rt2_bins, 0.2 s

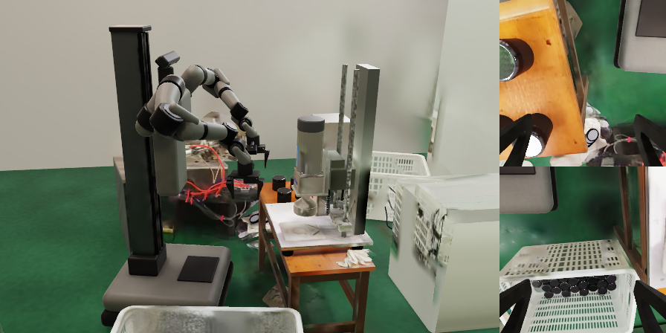R 308 -192 170, 1 -2 -100, 100 -2 1, 89. L 312 164 159, 7 -12 -99, -100 -2 -7, 89. Camera 468 -1759 862, -9 94 -34, 100 9 0

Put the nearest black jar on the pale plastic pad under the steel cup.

0 128 128 128 128 128 128 3 136 127 115 95 112 152 2
